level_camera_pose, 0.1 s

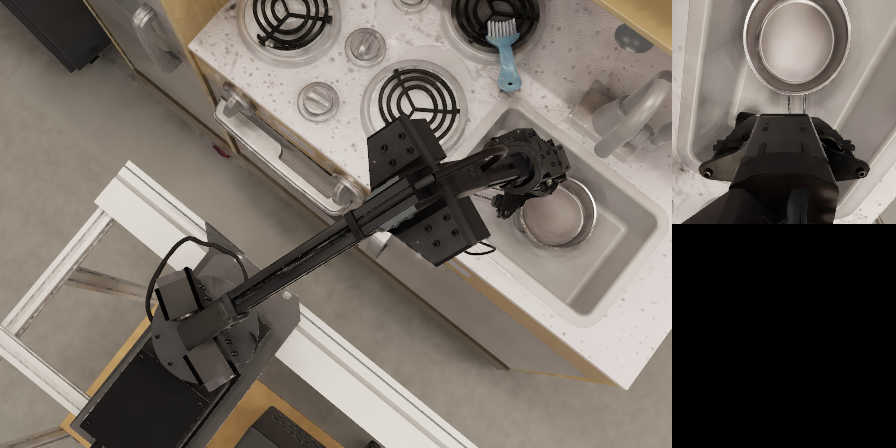R 218 853 196, 4 99 10, -34 11 -93, 44. Camera 842, 0 99 17, 100 0 0
R554713299504599510466511407044

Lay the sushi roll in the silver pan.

R554714308512596527461530413045
